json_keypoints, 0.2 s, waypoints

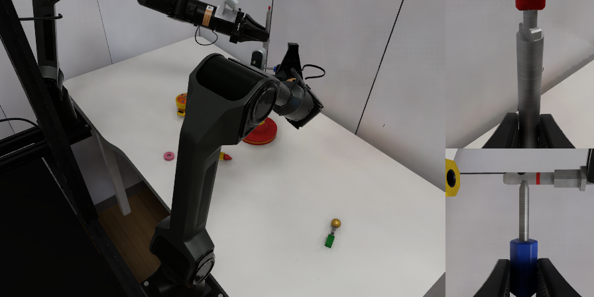R 442 -87 246, 59 77 -24, 20 15 97, 13. L 472 15 292, 66 -70 -26, -71 -70 7, 10. Camera -134 -582 702, 45 57 -69, 78 -62 0
{"right": {"points": [371.3, -179.2, 275.0, 438.7, -89.3, 230.0, 445.4, -84.3, 262.0]}, "left": {"points": [392.4, 99.2, 322.4, 461.5, 4.5, 292.6, 482.7, 25.3, 290.4]}}

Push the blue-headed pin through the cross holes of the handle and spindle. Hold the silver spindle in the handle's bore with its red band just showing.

{"right": {"points": [370.9, -178.8, 274.9, 439.5, -87.8, 235.8, 443.6, -84.8, 255.2]}, "left": {"points": [377.6, 87.4, 320.1, 442.2, -9.6, 289.7, 457.8, 3.0, 289.3]}}
